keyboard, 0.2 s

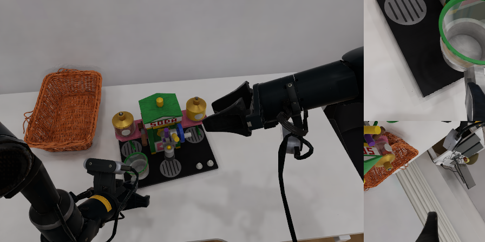R 59 346 274, -87 49 7, -30 -43 -85, 65. L -126 611 262, 24 70 67, 97 -14 -20, 8. Camera 695, 0 80 60, 100 0 0

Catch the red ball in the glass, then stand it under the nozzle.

R> x1 L> a9 f18 w5 q1 j4 x8
